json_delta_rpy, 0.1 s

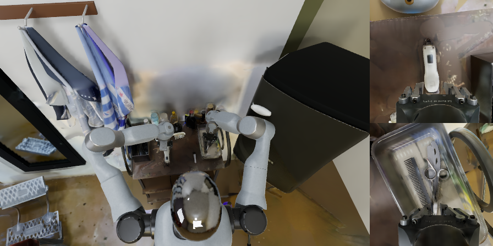R 537 -164 20, -5 2 -100, -37 -93 0, 20. L 501 124 67, 14 3 -99, 6 100 4, 45. Camera -140 37 1277, 57 -3 -82, -6 -100 0

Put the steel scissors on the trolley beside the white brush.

{"right": {"position": {"x": 0.3, "y": 0.4, "z": -0.2}, "rotation": {"roll": -0.2, "pitch": -0.4, "yaw": -0.3}, "grip": 0.00}, "left": {"position": {"x": 5.8, "y": 1.4, "z": -1.0}, "rotation": {"roll": 1.0, "pitch": -2.2, "yaw": -6.3}, "grip": 0.45}}
